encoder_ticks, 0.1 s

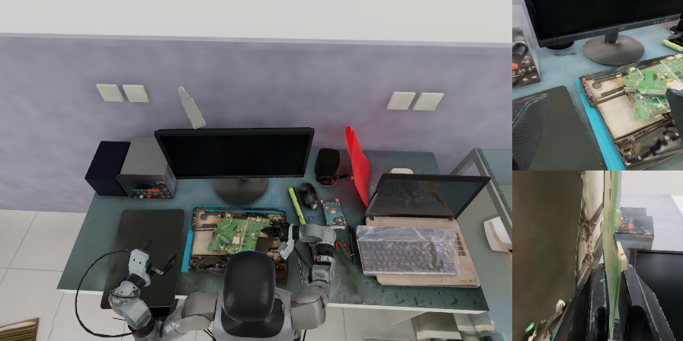R joints -44 -22 -6 40 -56 -91 29, 288 -18 74, 10 96 -25, 5 25 97, 6. L joints 13 46 94 -44 -36 80 -79, 166 286 200, 90 -35 -25, -36 -93 1, 82. Camera -140 -21 1087, 56 3 -83, 5 -100 -1
1546,1793,1983,2500,1413,1009,2377,6,2201,2570,3113,1550,1635,2961,1146,82

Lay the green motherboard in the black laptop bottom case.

1526,1796,1984,2511,1351,1005,2322,0,2201,2570,3113,1550,1635,2961,1146,82
